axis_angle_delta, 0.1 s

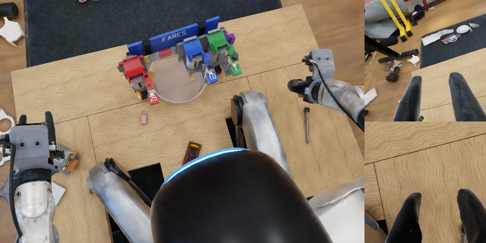R 237 -350 244, 47 -10 -88, -36 -93 -9, 36. L 336 243 429, 95 -12 -28, -22 -89 -39, 30. Camera 118 34 942, 21 -9 -97, -38 -92 0

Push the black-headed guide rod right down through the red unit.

right position: -2.6 -1.3 -1.0; rotation: -0.20 0.93 -0.30 5.7; gripper: 3.5
left position: 0.1 0.3 0.2; rotation: 0.71 -0.47 0.52 0.7; gripper: 3.1
